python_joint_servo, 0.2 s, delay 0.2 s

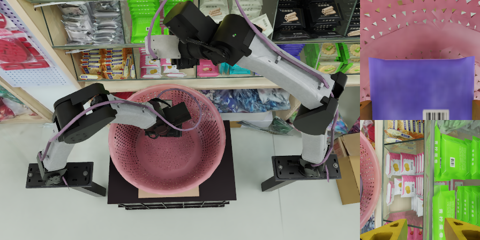R joints 61 113 129 -66 13 -44, 270 13 318, 50 43 -75, 82 4 57, 30. L joints -68 124 66 -25 -11 -64, 171 61 -60, 22 -4 -97, -5 -100 3, 75. Camera -173 -3 979, 34 1 -94, -3 -100 -2
right.servo_j([1.071, 1.976, 2.252, -1.157, 0.234, -0.761])
right.gripper.move(0.030)
left.servo_j([-1.182, 2.166, 1.158, -0.437, -0.194, -1.122])
left.gripper.move(0.075)

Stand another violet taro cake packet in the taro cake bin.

right.servo_j([1.284, 1.956, 2.110, -1.187, 0.144, -0.850])
right.gripper.move(0.031)
left.servo_j([-1.079, 1.846, 1.064, -0.681, 0.348, -1.437])
left.gripper.move(0.072)
